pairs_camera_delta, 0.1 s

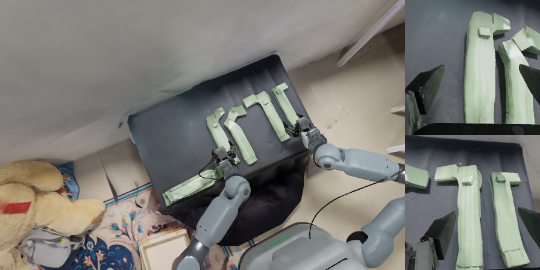R 424 -80 1361, -27 -56 78, 88 -47 -4, 75. L 88 51 1356, -17 -54 82, 85 -50 -15, 85. Camera 1496, 0 -19 -98

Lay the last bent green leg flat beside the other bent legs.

R: position x=+0 y=+0 z=+0 rotation rx=+0.0 ry=+0.0 rz=+0.0 grip=+1 | L: position x=+2 y=+9 z=-16 rotation rx=+0.2 ry=-0.1 rz=+0.4 grip=+1
